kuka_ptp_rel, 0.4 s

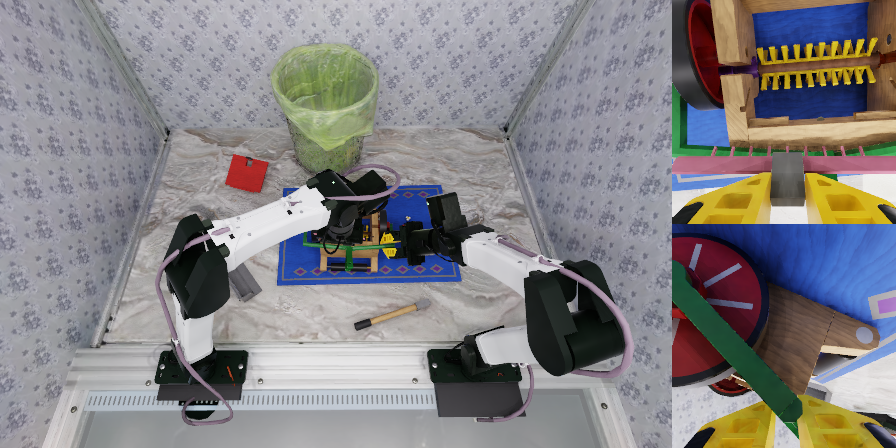R joints 16 81 36 -13 -38 104, 267 -124 87, 24 70 -67, -92 -6 -40, 10. L joints -54 112 99 -67 -13 -47, 271 -6 139, 27 1 -96, -10 -99 -4, 15. Camera -112 -2 853, 50 0 -87, 0 -100 -1

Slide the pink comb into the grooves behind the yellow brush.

R: GRIP(0.0)
L: PTP_REL {A1 -0.90, A2 2.07, A3 -1.12, A4 3.38, A5 -0.85, A6 -1.66}
L: GRIP(0.0)
